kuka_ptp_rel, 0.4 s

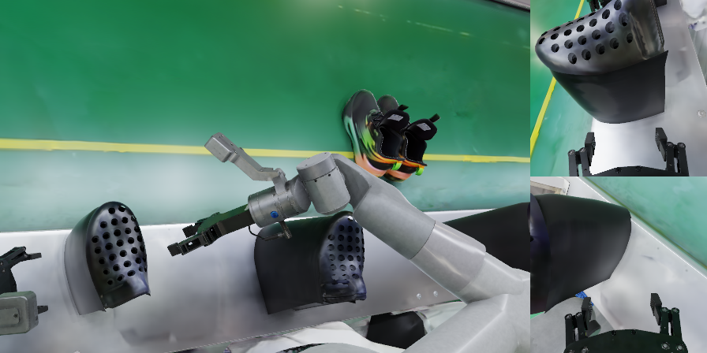R joints 105 68 -122 -114 119 54 9, 295 -116 125, -14 63 -77, 49 -63 -60, 70. L joints -2 96 41 -132 -37 -10 -24, 247 121 113, 22 -81 -54, -97 -10 -23, 70. Camera 157 203 926, 26 -51 -82, -16 -86 49

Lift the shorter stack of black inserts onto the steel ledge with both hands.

R: PTP_REL {A1 0.19, A2 0.07, A3 -0.04, A4 0.09, A5 -0.01, A6 0.15, A7 0.07}
R: GRIP(70.4)
L: PTP_REL {A1 -0.05, A2 0.17, A3 0.09, A4 -0.10, A5 -0.01, A6 -0.19, A7 -0.07}
